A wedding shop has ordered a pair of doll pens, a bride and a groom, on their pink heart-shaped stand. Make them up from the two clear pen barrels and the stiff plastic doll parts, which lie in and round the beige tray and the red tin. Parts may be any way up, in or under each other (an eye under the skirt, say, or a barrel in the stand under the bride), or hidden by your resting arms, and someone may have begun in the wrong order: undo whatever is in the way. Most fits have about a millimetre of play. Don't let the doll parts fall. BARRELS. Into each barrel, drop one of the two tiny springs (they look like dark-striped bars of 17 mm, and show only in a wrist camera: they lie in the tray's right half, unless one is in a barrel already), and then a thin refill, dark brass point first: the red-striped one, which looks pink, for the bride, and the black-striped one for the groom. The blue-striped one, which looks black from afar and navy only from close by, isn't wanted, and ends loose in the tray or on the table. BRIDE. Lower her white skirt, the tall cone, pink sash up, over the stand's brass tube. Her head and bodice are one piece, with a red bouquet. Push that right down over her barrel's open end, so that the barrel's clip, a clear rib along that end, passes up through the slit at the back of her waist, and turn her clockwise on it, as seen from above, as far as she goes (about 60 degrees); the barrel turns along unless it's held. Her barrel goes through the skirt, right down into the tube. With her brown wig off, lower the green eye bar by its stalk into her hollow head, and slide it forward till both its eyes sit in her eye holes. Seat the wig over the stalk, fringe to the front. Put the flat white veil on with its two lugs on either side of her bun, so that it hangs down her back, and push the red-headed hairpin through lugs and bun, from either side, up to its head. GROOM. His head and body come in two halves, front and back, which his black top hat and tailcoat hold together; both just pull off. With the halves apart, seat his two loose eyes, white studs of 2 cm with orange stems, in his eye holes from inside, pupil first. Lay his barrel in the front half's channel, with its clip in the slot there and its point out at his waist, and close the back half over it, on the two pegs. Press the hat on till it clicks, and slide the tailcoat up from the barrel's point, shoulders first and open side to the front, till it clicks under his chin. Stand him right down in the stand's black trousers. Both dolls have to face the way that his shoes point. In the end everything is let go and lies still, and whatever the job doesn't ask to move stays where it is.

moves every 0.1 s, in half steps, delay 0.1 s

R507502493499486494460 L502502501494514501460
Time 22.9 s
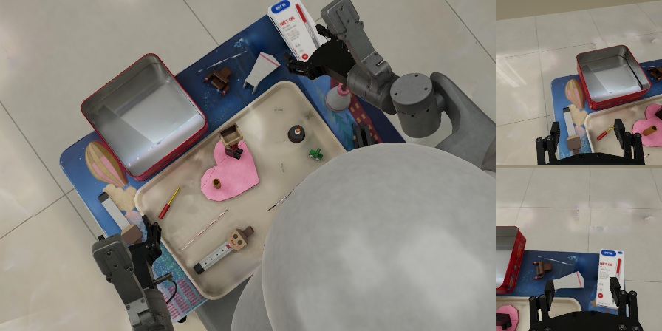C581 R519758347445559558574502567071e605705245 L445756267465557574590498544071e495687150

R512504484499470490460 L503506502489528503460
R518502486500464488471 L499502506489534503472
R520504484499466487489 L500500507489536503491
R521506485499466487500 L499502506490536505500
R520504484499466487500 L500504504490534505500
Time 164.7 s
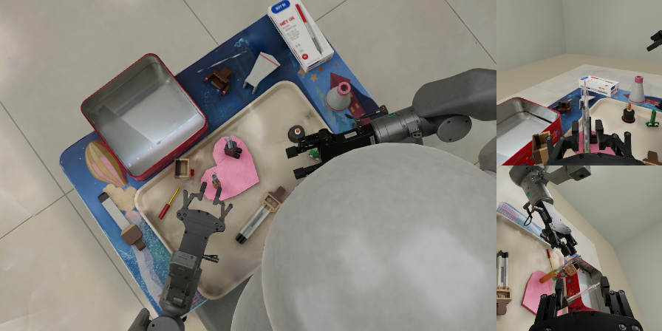C581 R515764294406515471470423556047e619685312 L479779288528499596596501472021e453712189

R521532466480504490500 L502504497
R520532468480506490500 L502504497
R526540462474512486500 L502502497
R522532464480506490500
R520530465482506491500
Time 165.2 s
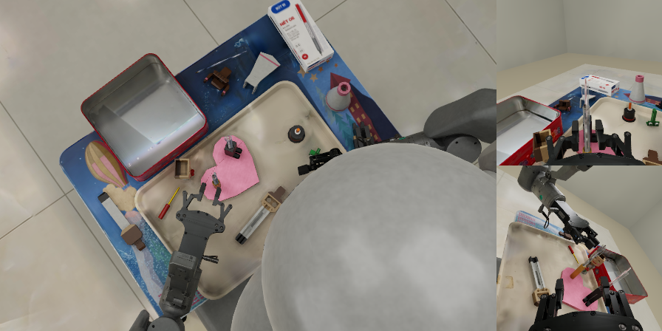C581 R522773286406520474467439572047e619688309 L479780288528500596596501472021e454712188

R525540464474512489500e503522469 Le514504492
R522530464480508490500e504516472 Le517504492
R519532469480510490500
R524540465474514489500
R520530465482508491500
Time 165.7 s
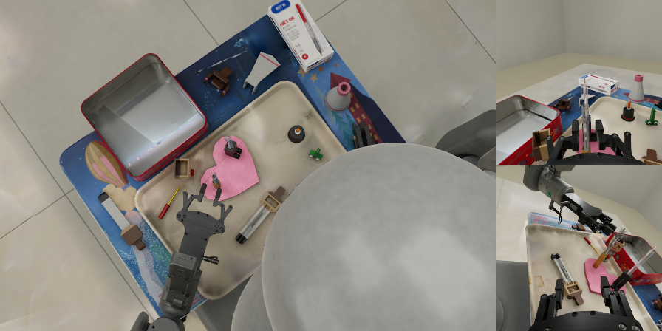C581 R527782279405524479470457585047e619692303 L479780288528500596596501472021e455712187

R521532466480508490500
R527542465472512487500
R522530464482506491500
R517526468484506492500 Le516504493
R518532471479510492500 Le516504493
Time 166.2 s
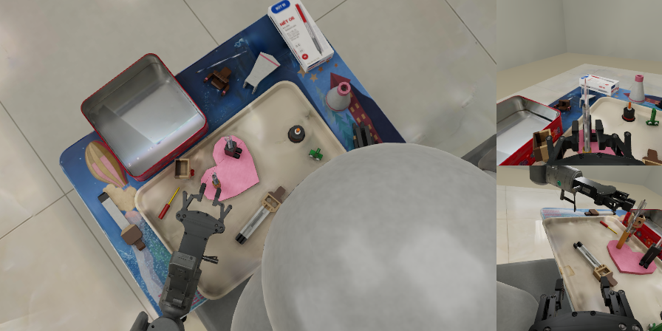C581 R533790272406529481474476594047e618696299 L479780288528500596596501472021e456712187

R520532465481508493500
R511518479490504494500
R509514482492504495500
R510514485489506495500
R510516480489504495500
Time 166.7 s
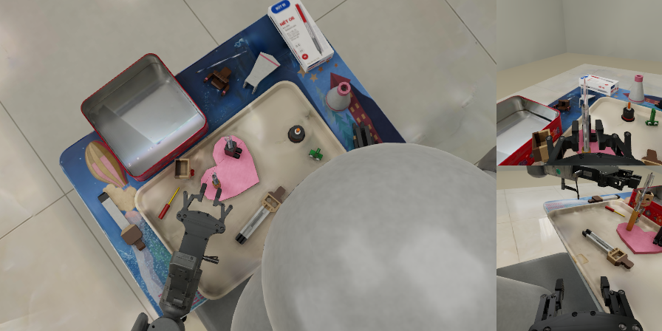C581 R537796267407532484479489597047e617699295 L479780288528500596596501472021e457712186

R506512483492504497500
R504510486494502499500 Le517504496
R505508489494502499500 Le518504495
R504508490495502497500
R505508489495502497500
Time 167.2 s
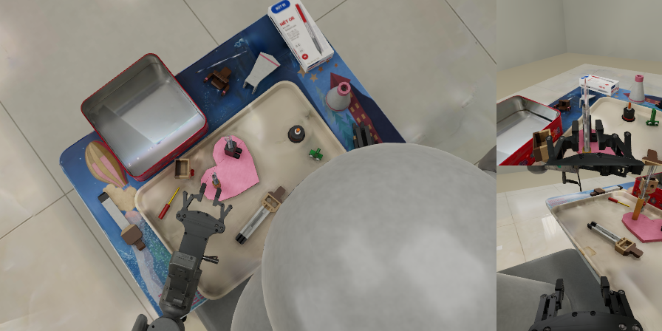C581 R539799264407534484482496598047e616701293 L479780288528500596596501472021e459713185

R503508488494502499500
R501504491
R499502494
hold
R498500496
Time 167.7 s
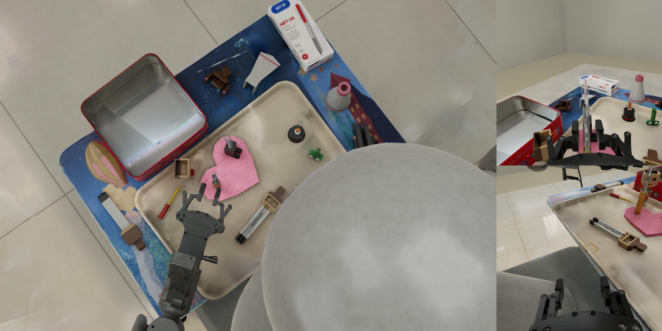C581 R540800263407534484482499598047e615702292 L479780288528500596596501472021e459713185

R498500496
R498500496
hold
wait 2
L504512509
L504520517
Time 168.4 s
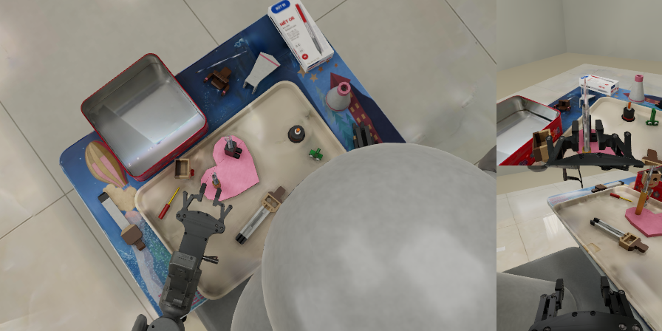C581 R540800262407534484483499598047e615702292 L479780288528500596596501472021e460713186

L503518518500498500500
L500514512
L502512508
L500510507e517508511
L502510508e520508510
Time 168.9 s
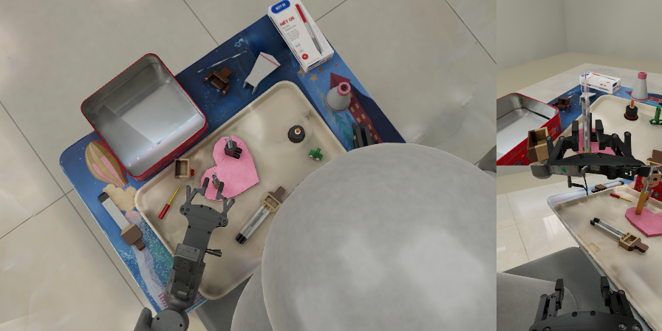C581 R540800262407534484483499598047e615702292 L481784291528500596596501472021e462716191

L497512508
L499510506
L499506506
L497506505
L498504503500498500495
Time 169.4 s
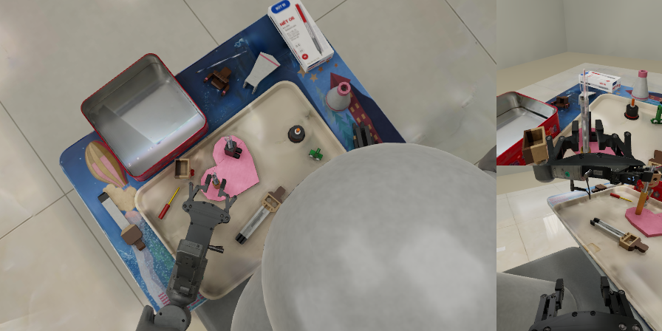C581 R540800262407534484483499598047e615702292 L481786293528500596596501472021e465717193

L497502501500498500495
L496500500500498500492
L494502501500498500493
L494502501500498500494
L497500501500500500495e509502496
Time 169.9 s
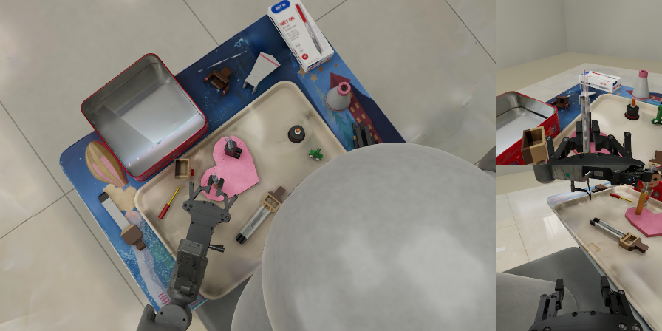C581 R540800262407534484483499598047e615702292 L481786293527500596596501473011e466718194

L498500499500500500495e510500495
L500500500500500500495
L501500498500500500495
L501500498500500500495
L500500500500500500506
L500476500
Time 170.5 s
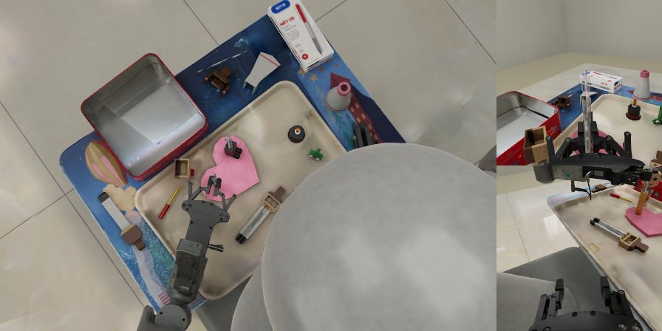C581 R540800262407534484483499598047e615702292 L481786293527500596596501473007e467717193

L500452500
L498438499
L498438499
L497438498
L497438498
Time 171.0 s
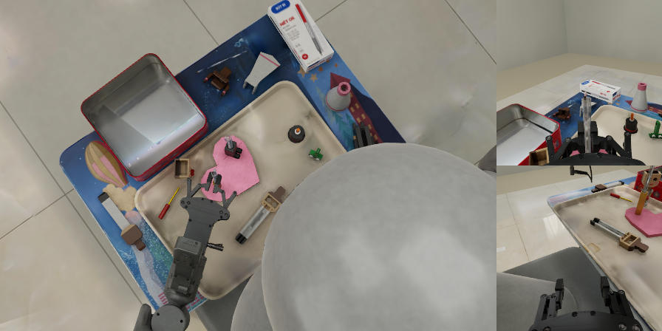C581 R540800262407534484483499598047e615702292 L481774294527500596596500473008e464712181

L511464483485500509500
L523490467472502518500e498454428
L528496459469502519500e499452431
L524494461468500518500
L529494461468502518500
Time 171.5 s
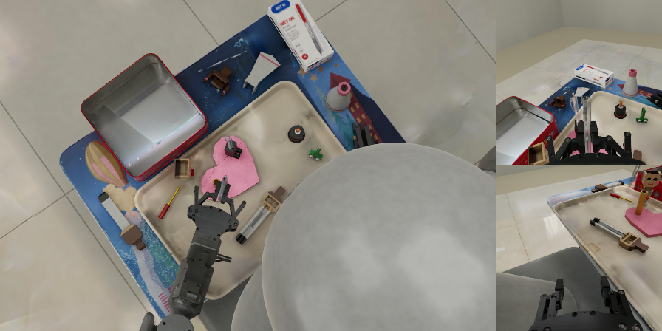C581 R540800262407534484483499598047e615702292 L486770287527523593595506471008e461703167

L529494461469504519500
L527498465468504518500
L525502468467504519500
L521512478468506518500
L518522483469508516500
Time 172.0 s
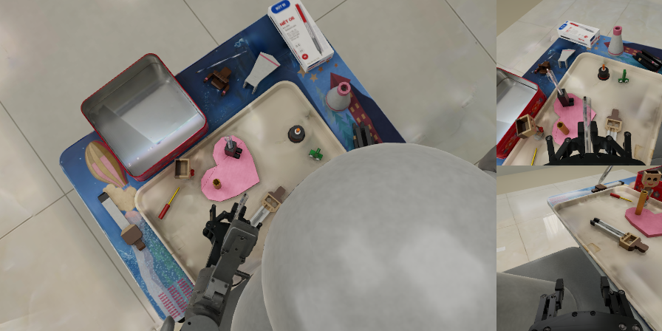C581 R540800262407534484483499598047e615702292 L492772277523556580593513464008e458695160

L511532490468510513500
L508536498468510513500
L505540503467508515500
L508540503468508513500
L506542501468510513500
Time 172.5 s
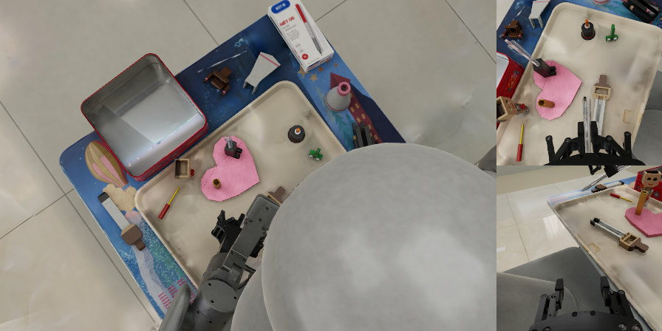C581 R540800262407534484483499598047e615702292 L495783273519581555587512453008e458702167

L504544500467510515500
L503542502467510515500
L505544503468510513500
L500524507483506508500
L501520506486504508500
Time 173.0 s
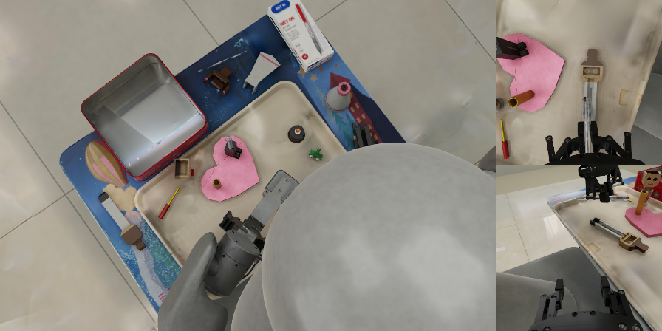C581 R540800262407534484483499598047e615702292 L495794272511595528582507443008e458712184

L503530495478506510500e508520552
L503528502479506508500
L502514504491502504500
L504512500492500502500
L500516496488502504500
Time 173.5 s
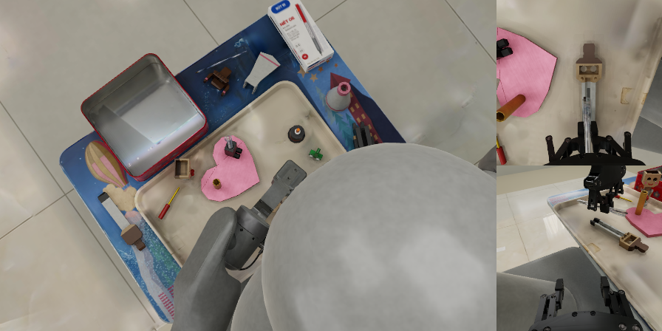C581 R540800262407534484483499598047e615702292 L496799271505599514579504438008e462716193

L507514497487500501500
L504514498489500503500
L504514498491500504500
L504512498492502502500
L504512498490502501500
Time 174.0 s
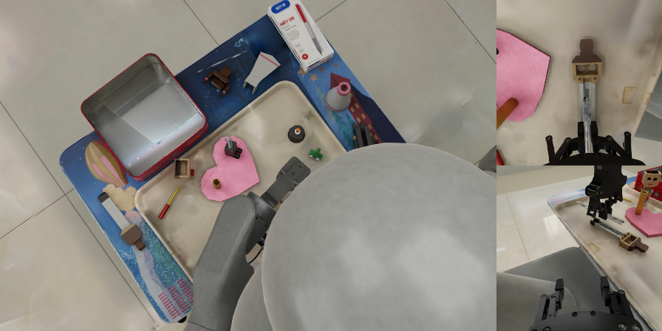C581 R540800262407534484483499598047e615702292 L496803270501600504577502436008e470719196

L499508502493500503500e520504510
hold
L504500498
hold
hold
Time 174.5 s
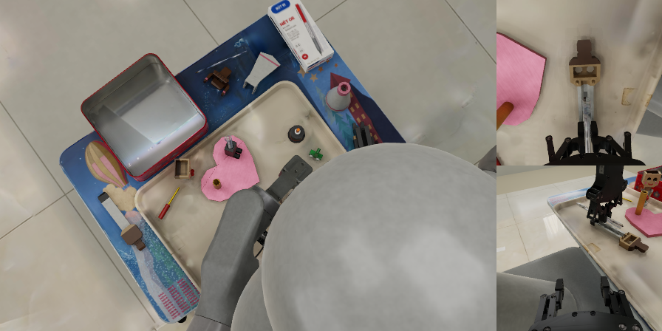C581 R540800262407534484483499598047e615702292 L496804270500600501577500436008e473720198

hold
L498504499
L499506497
L501508498
L499510502e532502494
L499510502e538502493
L506510494
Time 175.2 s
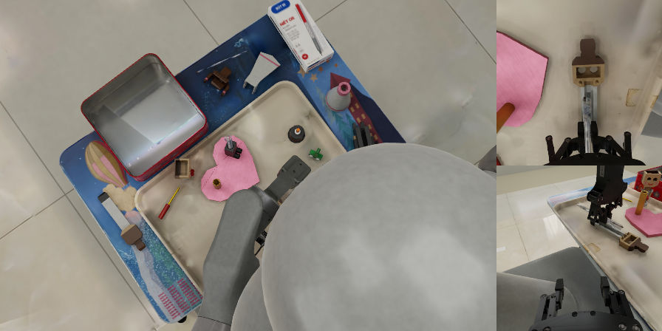C581 R540800262407534484483499598047e615702292 L496806271500600501577501436008e476720198

L502510497
L500510500
L499506502e520500498
Le518500497
L504502498
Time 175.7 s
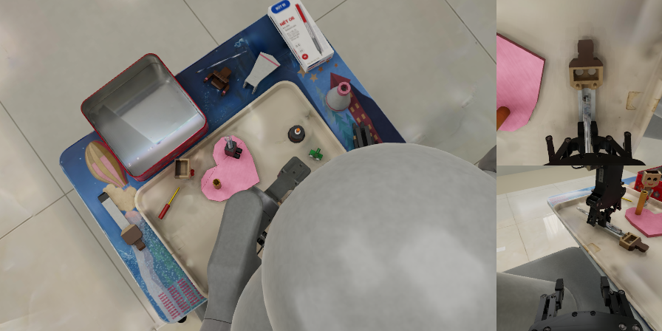C581 R540800262407534484483499598047e615702292 L496808270500600501577501436008e480720197

hold
hold
hold
L500500500500500500514
L500500500500500500507
hold
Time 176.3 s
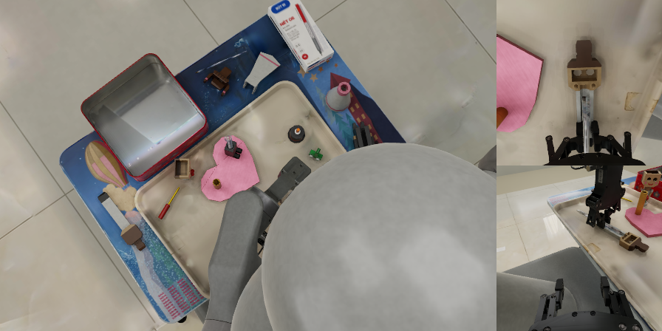C581 R540800262407534484483499598047e615702292 L496808270500600501577500436014e481720197

hold
hold
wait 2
L500476500
L500452500
L497442505
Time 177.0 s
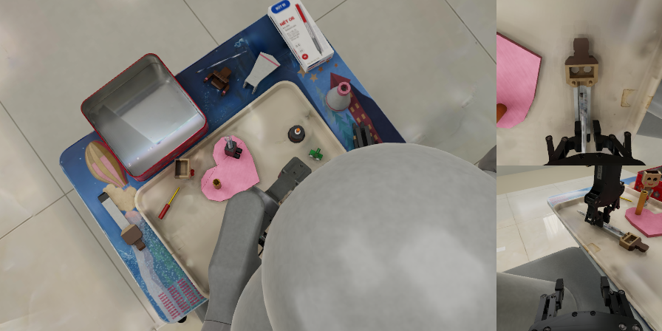C581 R540800262407534484483499598047e615702292 L497805269501600500577499437015e480720196

L497442505
L497464505e497500498
L501488506e508500498
hold
hold
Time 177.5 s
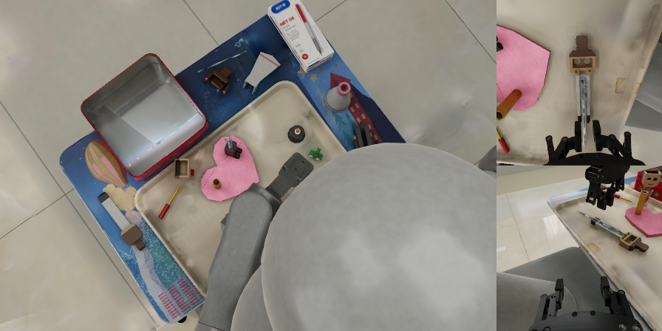C581 R540800262407534484483499598047e615701293 L496796270500600500577500436015e476719195

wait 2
R503492530501504491495 L498500499509496496500
R503484559501506484495 L498502499520492491500
R505478571502506482490 L496504491521490492500
R501478569502506482492 L495506490521490492500e565476434
R501476569501506484495 L496506491521490492500e563472440
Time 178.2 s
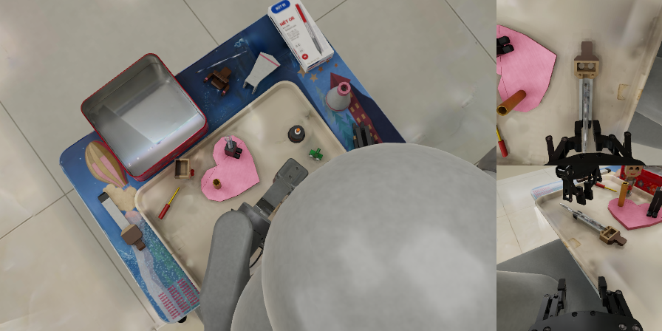C581 R541798273411545488487501599039e620693300 L496796271505599515580505440015e483717186

R500476571502506485500 L499504490520488491500
R501478574503506483500 L496502491521490492500
R500478575502506482500 L494504494522490490500
R499478573502506485500 L494506491520490491500
R499476573502506485500 L491504492520490494500
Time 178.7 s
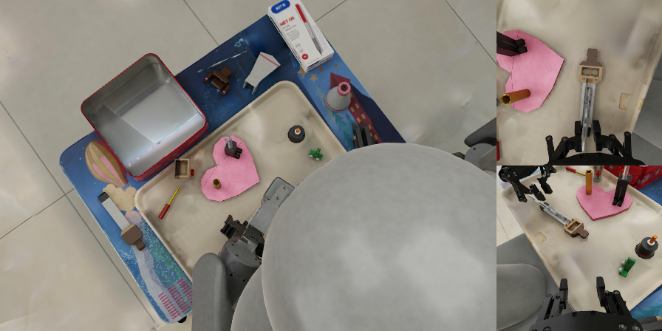C581 R542793290419559493493502600037e624681309 L496797270512593535585508448015e494710173

R501478574502506482500 L494504491521492492500
R500476575503506483500 L493506489521492492500
R498476574503506483500 L491508487520492494500
R500476575503506483500 L493508489520492491500
R498476574502506485500 L494508491518492490500
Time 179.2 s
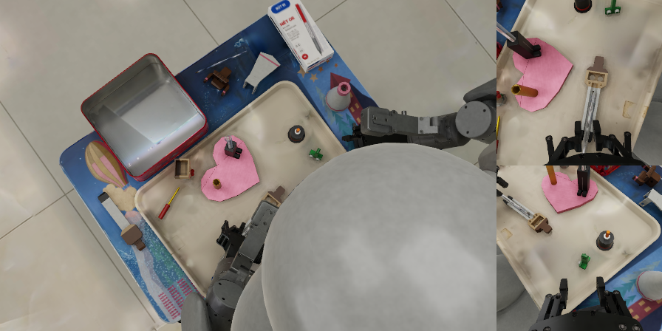C581 R543789307430572498499502600037e626670314 L495797270516582555589511457015e497704166

R500476575503506483500 L492510490518492490500
R499476577503506483500 L494508491521492489500
R498474574502506485500 L490508489521494489500
R496482547503502492500 L494508491510496495500
R497486538504502493500 L493508493507496497500
